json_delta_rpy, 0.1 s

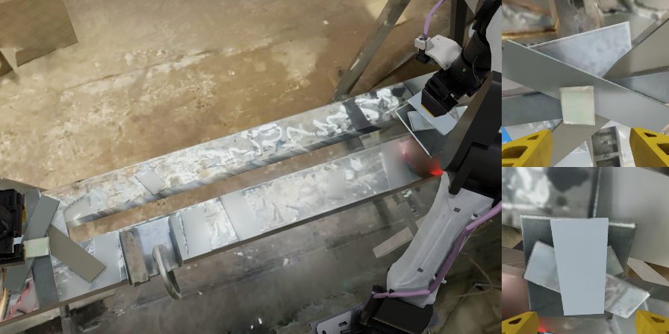R 316 -526 73, 0 -1 -100, 26 -97 1, 63. L 343 280 77, 3 1 -100, 98 -20 3, 52. Camera 39 -17 804, 36 -14 -92, -36 -93 0

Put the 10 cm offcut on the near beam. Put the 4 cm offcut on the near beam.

{"right": {"grip": 0.66}, "left": {"grip": 0.54}}
